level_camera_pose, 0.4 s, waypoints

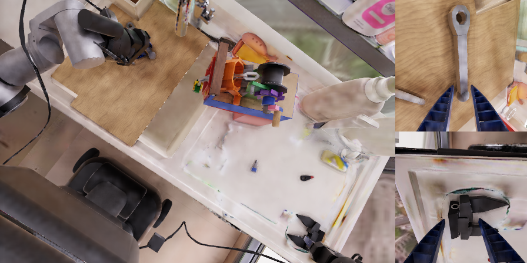R 510 701 -314, 21 98 3, -84 16 52, 58. L -56 703 316, 43 85 30, 66 -53 53, 28. Camera 743, 15 98 8, 99 -15 0
R627675172521598503416516552058 L486676329543585530566447553028

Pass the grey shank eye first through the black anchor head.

R628677171520598502416516552058 L487677329543586529567448553020
